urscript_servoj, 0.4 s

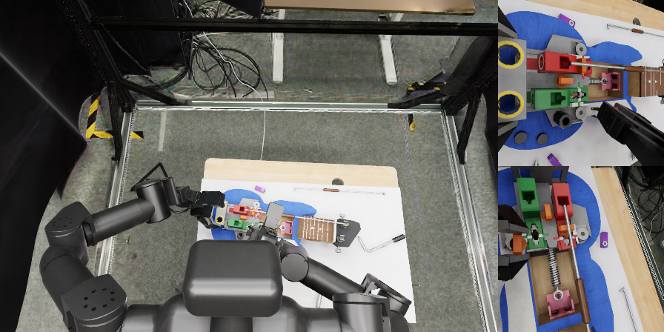R joints -3 -35 57 -119 -88 8 -74, 283 -63 152, 40 7 -91, -26 -95 -19, 25. L joints -46 44 -88 -91 20 15 -37, 350 70 123, -7 -60 -79, -99 11 0, 88. Camera 59 -16 1364, 36 -1 -93, 3 -100 2
servoj([-0.0590, -0.6160, 1.0008, -2.0760, -1.5395, 0.1318, -1.2879]) # right
rq_move(194) # right
servoj([-0.7985, 0.7711, -1.5287, -1.5964, 0.3532, 0.2574, -0.6383]) # left
rq_move(44) # left

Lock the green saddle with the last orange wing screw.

servoj([-0.1504, -0.5018, 1.0693, -1.9260, -1.3921, 0.2686, -1.2979]) # right
rq_move(255) # right
rq_move(143) # left
